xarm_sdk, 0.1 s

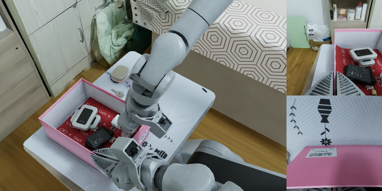R 494 115 36, 25 1 -97, -7 100 0, 8. L 497 249 101, 85 6 -52, 7 -100 0, 4. Camera 191 442 787, 37 -50 -78, -80 -60 0
right.set_servo_cartesian([494.5, 115.2, 36.4, -179.8, 14.7, -176.2])
right.set_gripper_position(59)
left.set_servo_cartesian([496.7, 248.9, 100.7, 179.8, -58.4, 4.3])
left.set_gripper_position(27)

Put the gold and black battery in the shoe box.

right.set_servo_cartesian([497.6, 114.2, 35.3, -179.8, 15.2, -176.4])
right.set_gripper_position(0)
left.set_servo_cartesian([496.8, 248.9, 100.7, 180.0, -58.4, 4.1])
left.set_gripper_position(0)
